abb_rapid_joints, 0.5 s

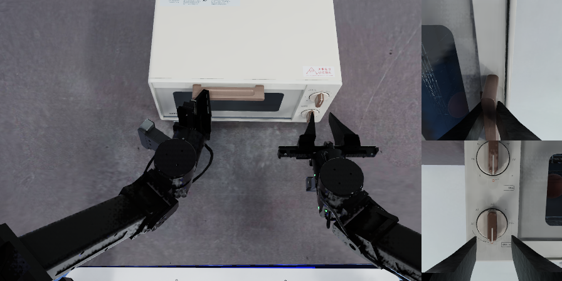R joints 39 73 26 33 39 -173, 346 -168 163, 98 -1 -22, 1 100 -1, 32. L joints -45 89 40 43 -27 -93, 376 51 186, 95 -28 -13, 12 -4 99, 13. Camera 43 28 831, 36 2 -93, 0 -100 -2
T_ROB_R: MoveAbsJ [38.8,73.1,26.5,33.0,38.6,-173.2], vmax, fine, tool0;
T_ROB_R: g_MoveTo 31.6;
T_ROB_L: MoveAbsJ [-44.6,88.7,39.8,43.0,-27.2,-93.3], vmax, fine, tool0;
T_ROB_L: g_MoveTo 12.9;

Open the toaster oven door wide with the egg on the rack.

T_ROB_R: MoveAbsJ [39.8,67.0,25.7,26.9,39.3,-157.8], vmax, fine, tool0;
T_ROB_R: g_MoveTo 87.6;
T_ROB_L: MoveAbsJ [-49.2,87.5,32.2,52.6,-32.2,-92.0], vmax, fine, tool0;
T_ROB_L: g_MoveTo 0.0;
